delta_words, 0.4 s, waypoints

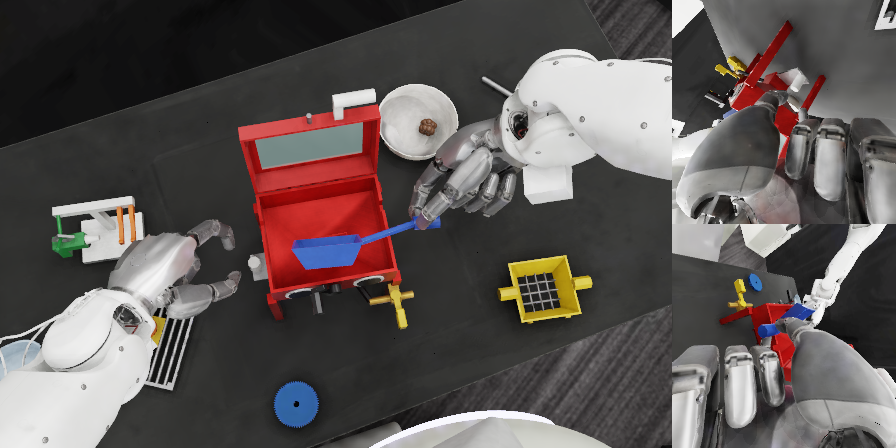R 103 769 252, -52 39 -76, -3 -90 -44, 14, tips -48 -84 195, -43 -102 194, -24 -75 100, -4 -78 94, 14 -85 84. L -140 850 224, 59 78 18, -26 -3 97, 30, tips -47 77 197, -46 116 197, -22 76 100, -2 78 94, 15 87 84. Camera 964, 0 95 31, 100 0 0

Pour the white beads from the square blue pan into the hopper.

R down 4 away 4 tipnear 10 tipright 1 close 14l500500500 L tipaway 0 open 2t500501500i500499500
